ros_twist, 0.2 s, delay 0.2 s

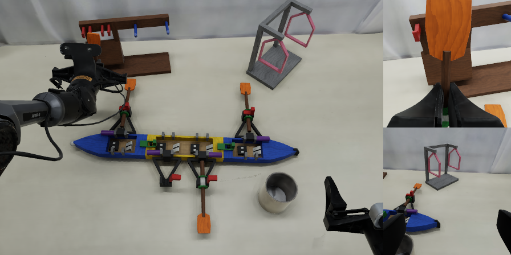R 181 -299 205, 97 1 -23, 3 -100 8, 100. L 533 225 124, 90 5 -44, -1 -99 -14, 7. Camera -12 7 713, 52 -2 -85, -2 -100 2

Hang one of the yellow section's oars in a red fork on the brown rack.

right_twist: {linear: {x: 0.000, y: 0.000, z: 0.000}, angular: {x: 0.00, y: 0.00, z: 0.00}}
right_gripper: {position: 0.100}
left_twist: {linear: {x: 0.052, y: 0.019, z: -0.017}, angular: {x: -0.14, y: -0.11, z: 0.18}}
left_gripper: {position: 0.000}
